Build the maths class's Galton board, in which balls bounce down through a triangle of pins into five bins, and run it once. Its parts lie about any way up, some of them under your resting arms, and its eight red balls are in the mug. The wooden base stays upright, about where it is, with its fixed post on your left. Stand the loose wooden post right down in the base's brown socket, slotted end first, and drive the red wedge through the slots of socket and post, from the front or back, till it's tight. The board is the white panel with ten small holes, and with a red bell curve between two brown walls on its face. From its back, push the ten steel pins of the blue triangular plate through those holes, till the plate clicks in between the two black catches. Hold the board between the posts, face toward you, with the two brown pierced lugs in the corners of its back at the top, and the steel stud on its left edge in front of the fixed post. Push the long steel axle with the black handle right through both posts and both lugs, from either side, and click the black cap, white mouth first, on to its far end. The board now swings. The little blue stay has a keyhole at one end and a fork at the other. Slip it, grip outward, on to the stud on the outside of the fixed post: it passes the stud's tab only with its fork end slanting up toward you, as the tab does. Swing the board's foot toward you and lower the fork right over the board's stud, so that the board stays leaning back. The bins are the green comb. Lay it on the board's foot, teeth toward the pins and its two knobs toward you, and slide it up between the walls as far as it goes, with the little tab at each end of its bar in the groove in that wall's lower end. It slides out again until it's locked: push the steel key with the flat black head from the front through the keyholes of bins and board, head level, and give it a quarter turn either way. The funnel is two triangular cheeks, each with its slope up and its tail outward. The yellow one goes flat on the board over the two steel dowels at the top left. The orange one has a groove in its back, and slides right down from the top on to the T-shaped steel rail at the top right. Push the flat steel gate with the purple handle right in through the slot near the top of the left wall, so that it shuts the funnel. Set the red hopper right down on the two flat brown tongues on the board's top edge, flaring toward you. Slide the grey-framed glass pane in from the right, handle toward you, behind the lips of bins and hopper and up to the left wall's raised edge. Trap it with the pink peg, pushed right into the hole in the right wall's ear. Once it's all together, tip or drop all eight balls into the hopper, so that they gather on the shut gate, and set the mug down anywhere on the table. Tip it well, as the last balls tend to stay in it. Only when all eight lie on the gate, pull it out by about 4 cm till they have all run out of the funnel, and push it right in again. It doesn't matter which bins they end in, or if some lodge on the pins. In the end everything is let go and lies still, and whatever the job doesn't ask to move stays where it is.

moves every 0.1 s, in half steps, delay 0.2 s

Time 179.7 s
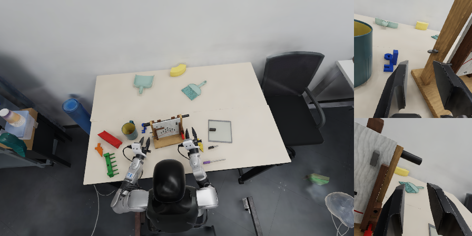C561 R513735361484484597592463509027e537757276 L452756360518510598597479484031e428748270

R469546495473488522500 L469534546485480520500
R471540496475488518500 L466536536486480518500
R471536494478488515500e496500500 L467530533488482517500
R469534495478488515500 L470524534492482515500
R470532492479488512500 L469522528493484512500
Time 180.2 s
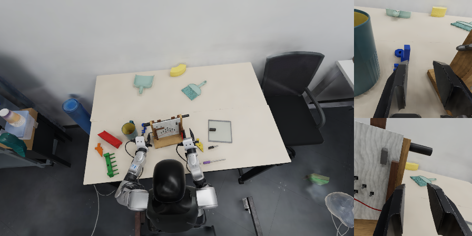C561 R509739362482493598596479516027e532758276 L450763369506522597600493495031e431749280

R472530491481490511500 L473518522494486510500
R476528491486490507500 L473510513496490506500
R474528492484490508500 L477502507499492503500
R472530493483490510500 L477498502500492500500
R470534492479488512500 L479494503502494499500
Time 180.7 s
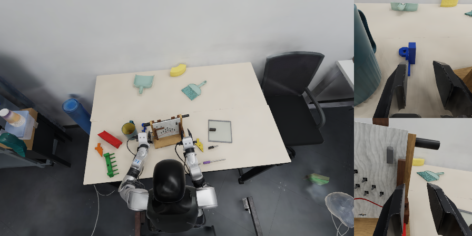C561 R507740362480497598597488519027e530758277 L449767373499527596600500501031e434749285

R469532490480488514500 L481494502502494499500
R469532490479488512500 L481492502504494498500
R471526490486488507500 L481490502504494498500
R477524489490488502500 L487494502
R480522490491490500500 L491500500
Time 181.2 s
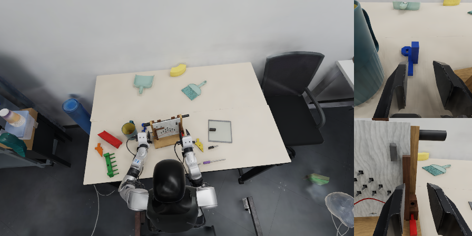C561 R504742362479503598598499521027e527758277 L447766374498526597600500503031e434749285

R481522489491490500500 L495502498
R481524489491490500500 L497502499
R480522490491490500500
R485518492494494501500
R488514493496496500500
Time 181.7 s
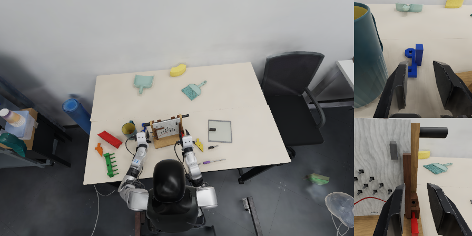C561 R504743362478505597597500522027e527758277 L446766374497526597600500504031e433749285

R494508496
R497502499
hold
hold
hold
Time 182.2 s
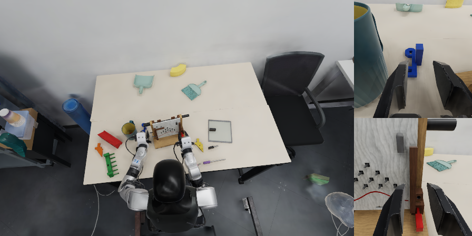C561 R502745361476507597597500524027e527758277 L446766374497526597600500504031e434749286

L498504514
L499506525
L499508527
L502508523501502502494
L503506521499502503494
L505504520
L509504514
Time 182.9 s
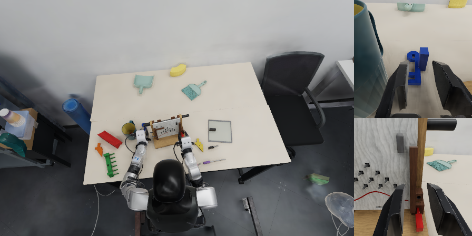C561 R502745361476507597597500524027e527758277 L444768379496526596600499505027e436748289

L508504512
L509502514
L509502518
L509502514
L508502507501502502474
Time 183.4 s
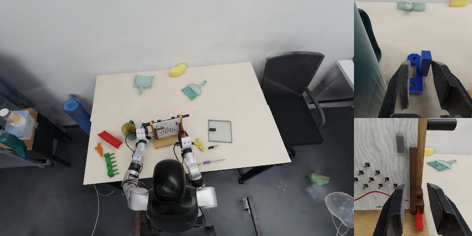C561 R502745361476507597597500524027e527758277 L444769381495527596600499505026e437748292

L510500502501502502474
L510498502501502502488
L511498504501504502489
L512498503500504500489
L508498503500502500489
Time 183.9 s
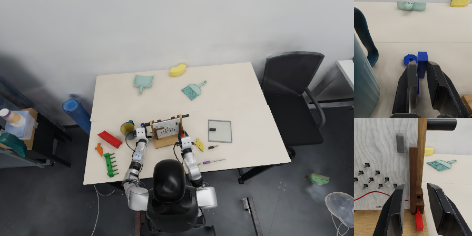C561 R502745361476507597597500524027e527758277 L444769382495527596600500505012e438747293

L504498500
L504498500
L504498500
hold
hold
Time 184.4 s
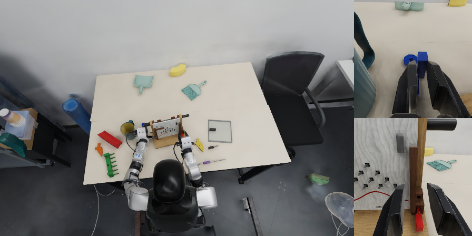C561 R502745361476507597597500524027e528758277 L445769382497527596600500504012e438748292

L500490487
L499482470
L500482445
L500484429
L501478422
L501470422501496497490
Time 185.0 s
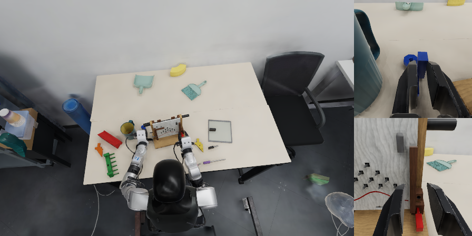C561 R502745361476507597597500524027e528758277 L446768374496527596600501503012e434748286

L499472438501494497490
L498470439501490497490
L490472432502486499490
L490468423502482499490
L493476448502488499490
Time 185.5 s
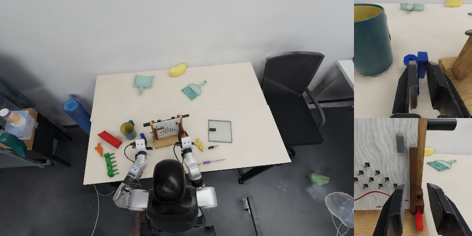C561 R502745361476507597597500524027e528758277 L446763358492527596600501509012e429749273

L493490448502486499490
L487508435497484499490
L489510426500482500490
L494502445502488499490
L496510460502490499490
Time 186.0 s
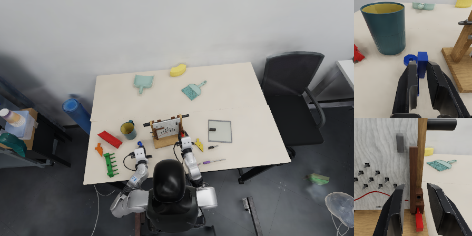C561 R502745361476507597597500524027e528758277 L444761344481528594598500520012e428748262

L495522467500492500490
L496528469500492500490
L495528471498494501490
L497524475498494501490
L497520479
